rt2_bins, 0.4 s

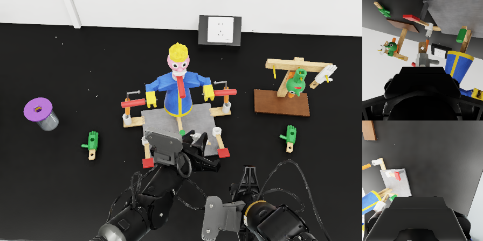R 311 -134 152, 51 10 -86, -86 7 -50, 35. L 450 -59 177, 82 -49 -29, 39 86 -34, 25. Camera 135 -4 824, 49 -2 -87, -3 -100 1

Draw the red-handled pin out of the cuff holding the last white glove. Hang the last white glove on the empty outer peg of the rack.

0 128 128 128 129 128 129 150 128 128 129 128 128 129 255
